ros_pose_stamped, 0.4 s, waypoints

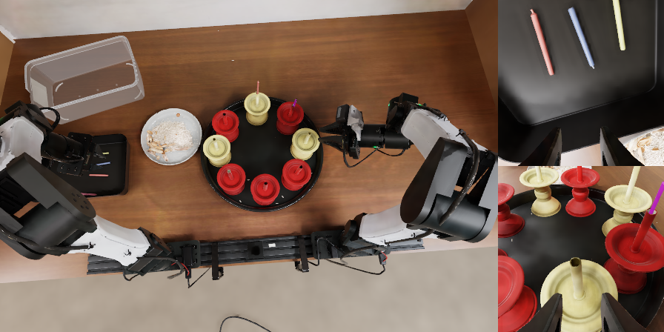R 271 -197 132, 28 85 -44, 95 -32 -2, 27. L 258 410 84, 6 -15 -99, 96 -25 10, 24. Camera -8 11 812, 29 -1 -96, -7 -100 -1
right_pose: {position: {x: 0.2710, y: -0.1967, z: 0.1318}, orientation: {x: -0.693, y: -0.488, z: -0.427, w: 0.315}}
right_gripper: {position: 0.0271}
left_pose: {position: {x: 0.2582, y: 0.4099, z: 0.0842}, orientation: {x: 0.791, y: 0.606, z: -0.022, w: 0.078}}
left_gripper: {position: 0.0237}

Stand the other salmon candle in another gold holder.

right_pose: {position: {x: 0.2707, y: -0.1966, z: 0.1319}, orientation: {x: -0.693, y: -0.488, z: -0.426, w: 0.316}}
right_gripper: {position: 0.0281}
left_pose: {position: {x: 0.2532, y: 0.4499, z: 0.0584}, orientation: {x: 0.743, y: 0.664, z: -0.058, w: 0.049}}
left_gripper: {position: 0.0238}
